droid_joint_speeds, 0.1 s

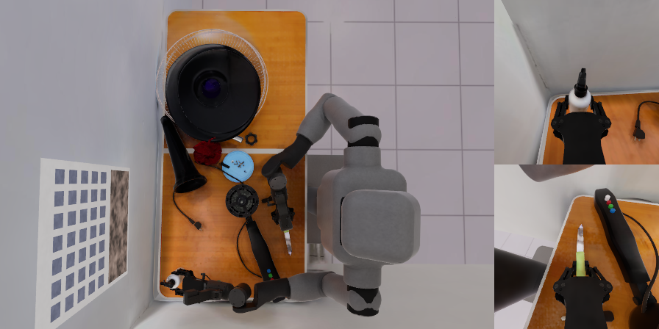R joints 7 29 -49 -116 -14 31 63, 176 74 36, -19 72 -67, 97 25 -1, 21. L joints -4 10 -5 -99 -7 32 -9, 586 278 129, 94 -7 -33, -7 -100 0, 48. Camera 323 -89 1407, 0 -5 -100, -100 -2 0

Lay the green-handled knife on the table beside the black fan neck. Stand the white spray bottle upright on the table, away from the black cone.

[0.10, 0.07, -0.22, 0.20, 0.20, -0.15, -0.31, 1.00, 0.00, 0.01, 0.01, 0.20, 0.00, -0.19, -0.02, 0.95]
